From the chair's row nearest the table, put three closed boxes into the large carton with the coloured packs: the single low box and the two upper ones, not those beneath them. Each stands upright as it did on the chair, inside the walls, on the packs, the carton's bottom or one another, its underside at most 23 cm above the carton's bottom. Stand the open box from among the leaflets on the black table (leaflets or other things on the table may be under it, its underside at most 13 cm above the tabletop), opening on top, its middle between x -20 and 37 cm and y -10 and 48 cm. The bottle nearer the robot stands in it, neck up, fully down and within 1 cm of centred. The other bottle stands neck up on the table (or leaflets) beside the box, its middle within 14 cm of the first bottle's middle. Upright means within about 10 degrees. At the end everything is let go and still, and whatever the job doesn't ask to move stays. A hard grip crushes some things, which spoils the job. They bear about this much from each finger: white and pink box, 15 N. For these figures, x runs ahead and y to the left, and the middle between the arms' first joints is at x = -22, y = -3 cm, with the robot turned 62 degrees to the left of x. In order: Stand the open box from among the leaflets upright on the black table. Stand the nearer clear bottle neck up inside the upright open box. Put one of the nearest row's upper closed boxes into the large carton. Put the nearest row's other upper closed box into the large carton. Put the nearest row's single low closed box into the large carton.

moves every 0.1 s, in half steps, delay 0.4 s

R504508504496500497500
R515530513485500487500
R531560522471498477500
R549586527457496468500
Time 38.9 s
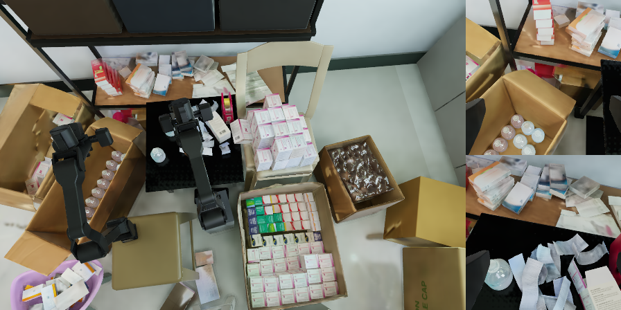C572 R451745376479565573596499529086 L363744350480566573597501526087

R563604523446494464500
R574612515438492464500
R579612501431488469500
R580606490430486476500
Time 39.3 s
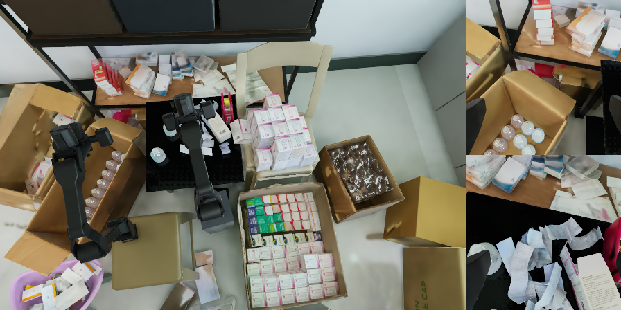C572 R458759380490582556594490532086 L363744350480566573597501526086

R571592481434486484500
R560574477442486491500
R546552480456488497500
R527530487473494500500
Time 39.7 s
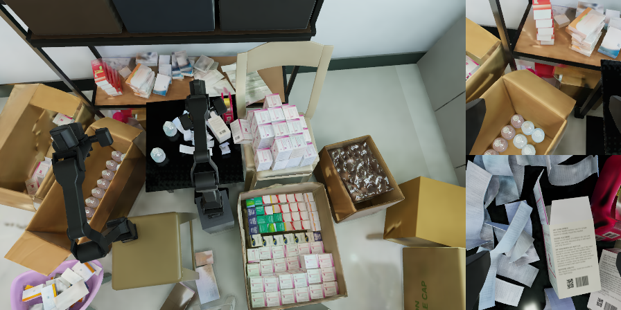C572 R472779380503598517589489543086 L363744350480566573597501526086

R511512495491498500500
hold
hold
hold
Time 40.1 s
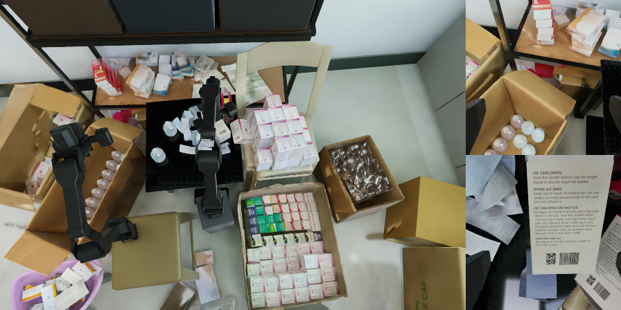C572 R481790376507599485585502552086 L363744350480566573597501526086

hold
R503510505494498496495
R506518513487496491495
R505526515484496490495
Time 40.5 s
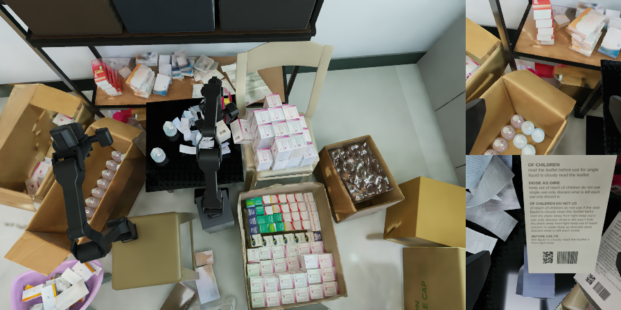C572 R482790376507599485586502552086 L363744350480566573597501526086

R504516509490498494500
R502516504493498495500
R503524501490498494500
R501524502490498494500
R501524502493500495500
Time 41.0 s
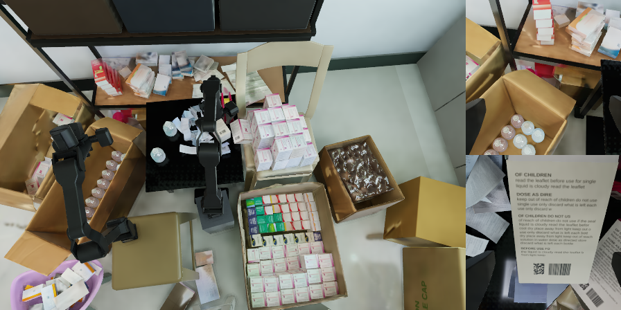C572 R482794378512596477584502554076 L363744350480566573597501526086

R500526500493500495500
R500524500493500495500
R500512500496500497495
R501502502499500498495
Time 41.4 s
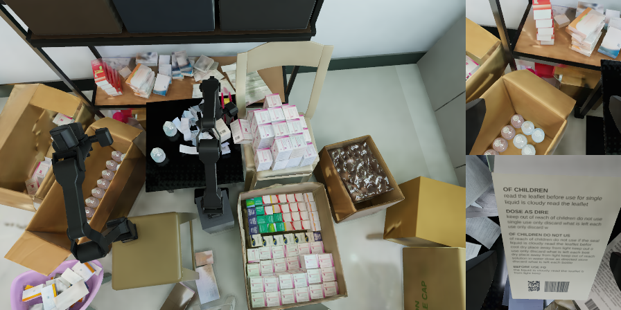C572 R483799378517594471584502555077 L363744350480566573597501526086

R500500500500500500495
R500500500500500500495
R500500500500500500495
R500500500500500500495
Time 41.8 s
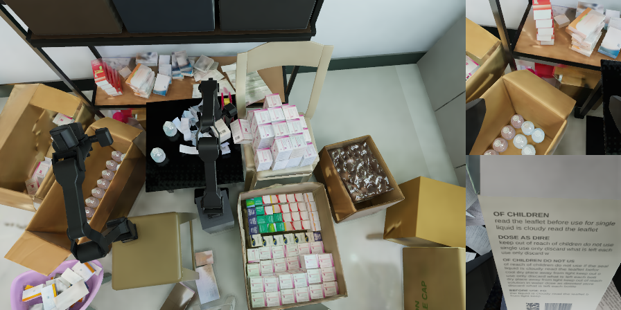C572 R483802378519593469584501555071 L363744350480566573597501526086

R500500500500500500495
R500500500500500500495
R500500500500500500495
R500500500500500500495
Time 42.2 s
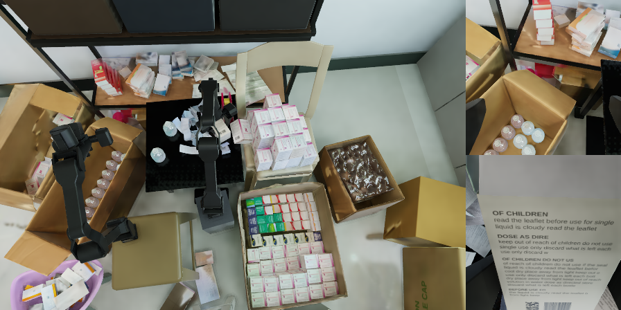C572 R483802378519593469584501555062 L363744350480566573597501526086

R500500500500500500495
R500500500500500500508
hold
R500488500507500505500
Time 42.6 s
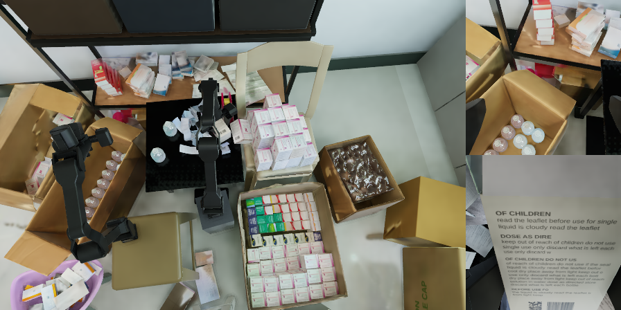C572 R483802378519593469584501555058 L363744350480566573597501526086

R499476503514500511500
R499470503517502512500
R499476503513500509500
R497478504520500513500
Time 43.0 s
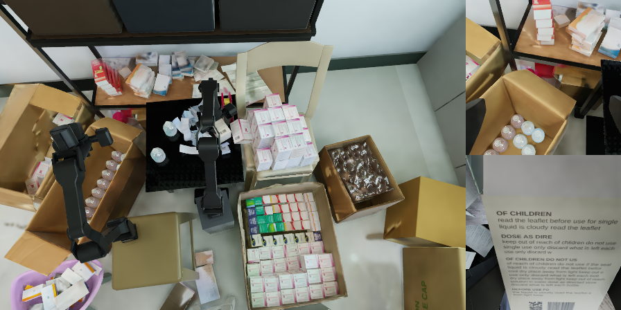C572 R483800378517594471584501555058 L363744350480566573597501526086

R496476504527500518500
R496474506533500522500
R496476506533500522500
R495474507533500522500
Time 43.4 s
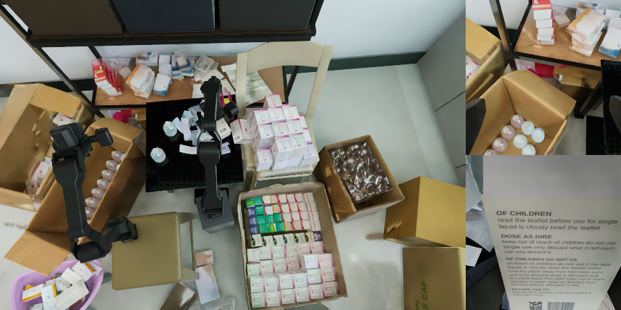C572 R483796378511597480584502554058 L363744350480566573597501526086

R495474507530500521500
R496474506530500521500
R495474507532498520500
R497484504520500513500
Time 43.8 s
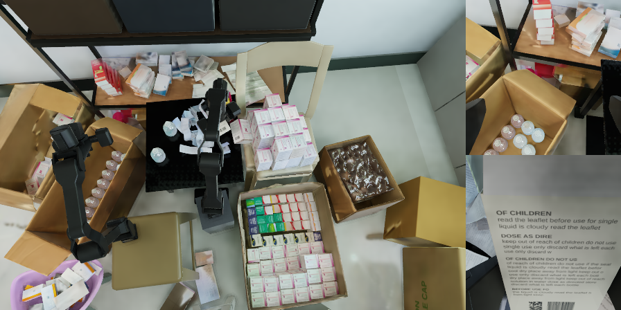C572 R482790380493600506584502554058 L363744350480566573597501526086

R498494501506500504500
hold
hold
hold
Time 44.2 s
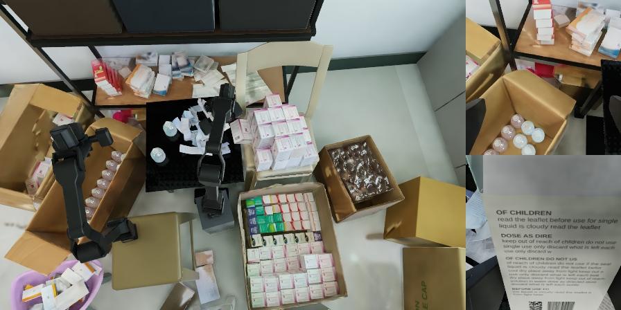C572 R481786381482596523584502554058 L363744350480566573597501526086

hold
L511510504496502497500
L539536512489504492500
L579568519481506485500
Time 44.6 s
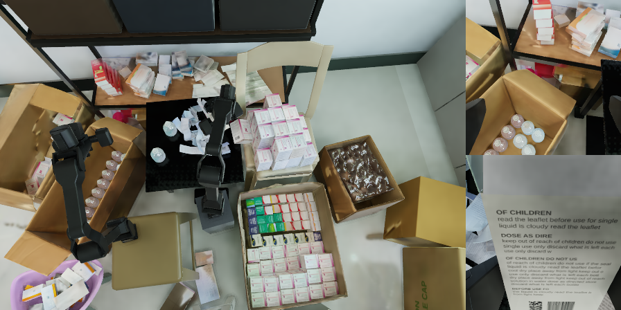C572 R481786381483596522584502555058 L363744350480566573597501526086

L613596516471508483500
L636610504463508485500
L642614485462510490500
L634606469465508497500
L614592459470508503500
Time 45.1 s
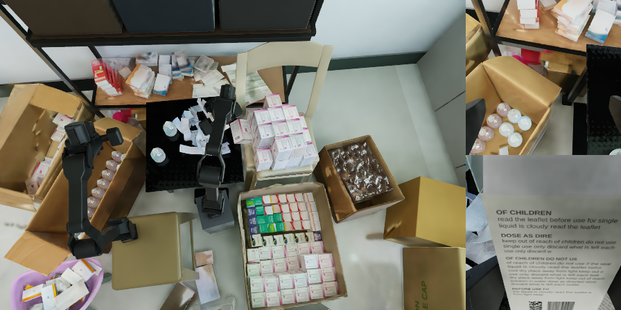C572 R481786381483596522584502555058 L377756353489576565598496521086

L587570459477506507500
L550544471487502504500
L521516488
L501504497
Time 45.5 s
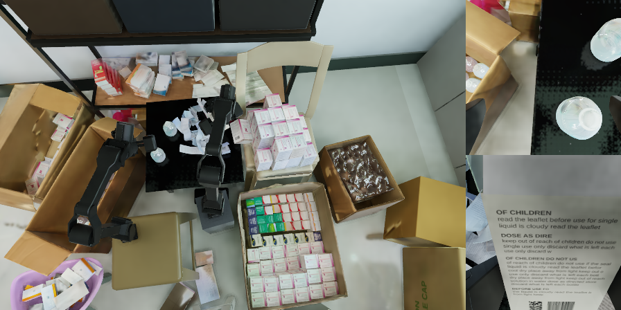C572 R481786381483596522584502555058 L404777348494589544599498516086

hold
hold
hold
hold
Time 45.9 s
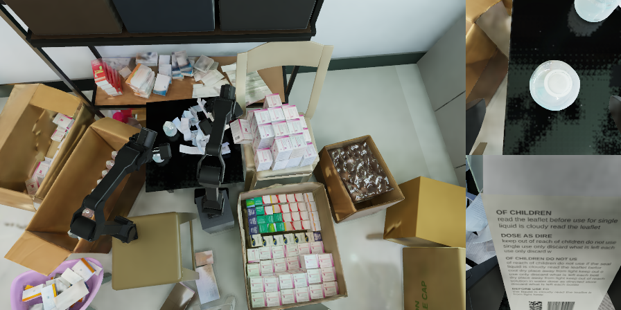C572 R481786381483596522584502555058 L410782344493592539599501515086

L508504507500500500495
L514510515500500500495
L513508513500500500490
L508512512500500500490
L505516511500500500490
L503514510500500500490
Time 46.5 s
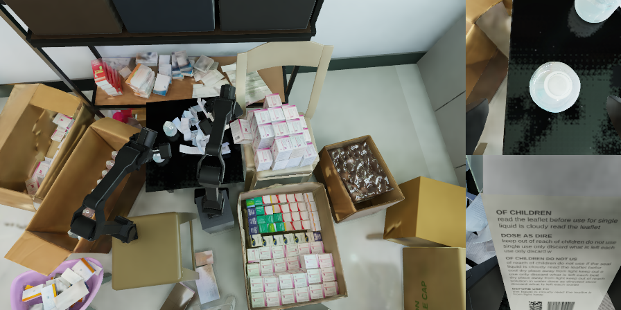C572 R481786381483596522584502555058 L412784345493592539599502515077

L502514508500500500495
L499516507500500500490
L499518507500500500490
L500510504500500500490
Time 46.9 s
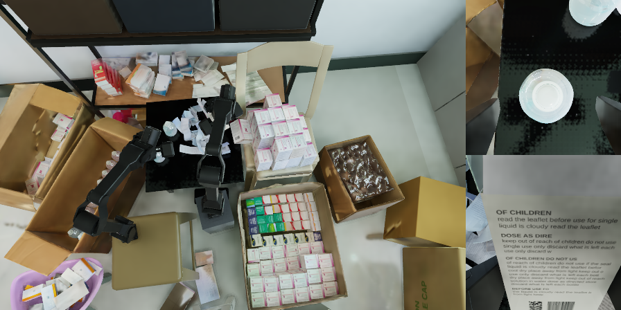C572 R481786381483596522584502555058 L413786347493592539599502515055

L501504502500500500490
L500500500500500500490
L500500500500500500490
L502500499500500500490
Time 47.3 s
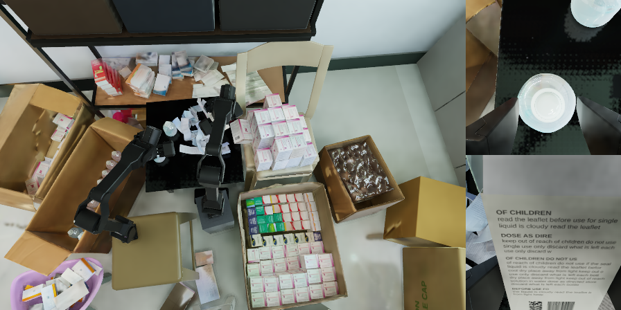C572 R481786381483596522584502555058 L412789349492592539599502515047

L502500499500500500490
L500500500500500500490
L498500501500500500495
L500500500500500500491
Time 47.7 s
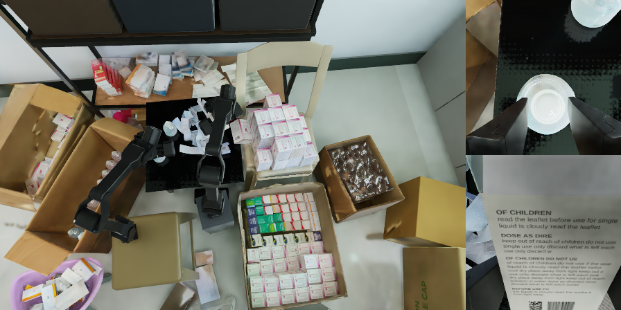C572 R481786381483596522584502555058 L413789349492592539599502515021

L502500499500500500495
L500500500500500500495
L498488496500500500495
L497476495500500500505
